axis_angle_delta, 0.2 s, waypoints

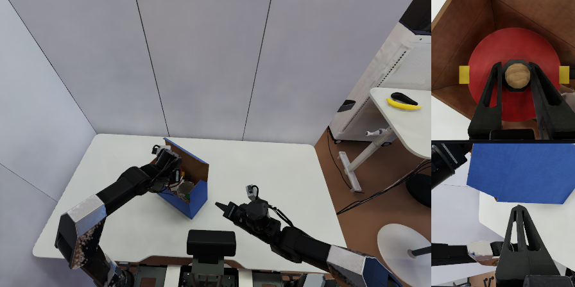R 213 -19 194, 54 74 -40, 6 -50 -86, 0. L 345 174 173, 65 1 -76, 0 -100 -1, 28. Camera -45 -3 853, 62 1 -78, 5 -100 3

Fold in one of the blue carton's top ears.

right position: 1.2 0.9 -0.2; rotation: 0.47 0.81 -0.35 5.6
left position: -0.3 0.3 -1.6; rotation: 0.37 0.91 -0.19 0.8; gripper: 1.7
